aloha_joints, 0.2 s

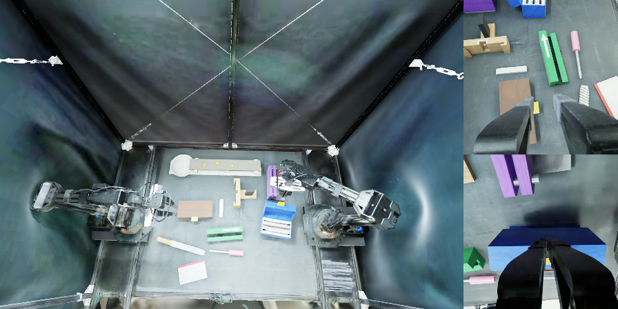R joints -38 -16 36 10 72 60, 113 -250 145, -15 5 -99, -16 -99 -3, 0. L joints -2 -50 40 1 50 -1, -4 209 302, -2 -76 -65, -100 4 -1, 18. Camera -218 -1 1239, 44 -1 -90, 2 -100 2
[-0.042, -0.872, 0.699, 0.026, 0.875, -0.015, 0.29, -0.658, -0.276, 0.627, 0.173, 1.260, 1.039, 0.00]

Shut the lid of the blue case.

[-0.042, -0.872, 0.699, 0.026, 0.875, -0.015, 0.29, -0.637, -0.221, 0.682, 0.183, 1.186, 1.036, 0.00]
